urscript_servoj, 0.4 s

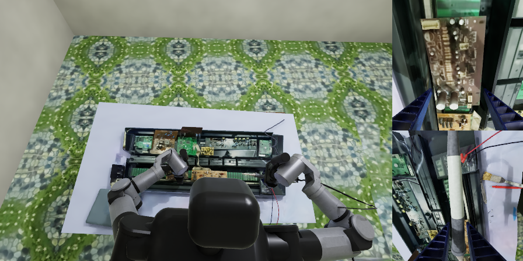R joints -16 -70 13 -128 -66 86 54, 305 -290 255, 16 2 -99, -97 18 -15, 26. L joints -41 33 -50 -84 43 76 -49, 360 128 68, 8 -1 -100, 100 0 8, 81. Camera 8 31 1318, 45 2 -89, 4 -100 0
servoj([-0.2818, -1.2300, 0.2230, -2.2333, -1.1553, 1.4947, 0.9505]) # right
rq_move(190) # right
servoj([-0.7073, 0.5673, -0.8687, -1.4656, 0.7530, 1.3310, -0.8604]) # left
rq_move(56) # left

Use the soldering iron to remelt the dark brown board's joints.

rq_move(255) # right
servoj([-0.7478, 0.5785, -0.8234, -1.6240, 0.7953, 1.4702, -0.9364]) # left
rq_move(53) # left
